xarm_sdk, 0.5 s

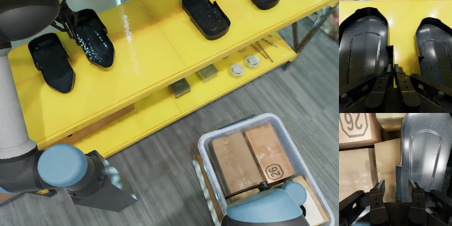R 558 -152 -129, -1 0 -100, -29 -96 0, 42. L 197 828 91, -1 -64 -77, -100 2 -1, 5. Camera 186 -28 1004, 19 33 -92, 87 -50 0
right.set_servo_cartesian([558.3, -151.9, -128.8, -179.9, 0.7, -16.6])
right.set_gripper_position(423)
left.set_servo_cartesian([196.8, 827.8, 90.7, -179.4, -39.8, -91.7])
left.set_gripper_position(51)

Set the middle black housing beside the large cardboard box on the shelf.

right.set_servo_cartesian([559.9, -151.6, -168.0, -180.4, 1.4, -16.7])
right.set_gripper_position(421)
left.set_servo_cartesian([194.6, 826.8, 53.7, -178.5, -40.2, -92.4])
left.set_gripper_position(0)
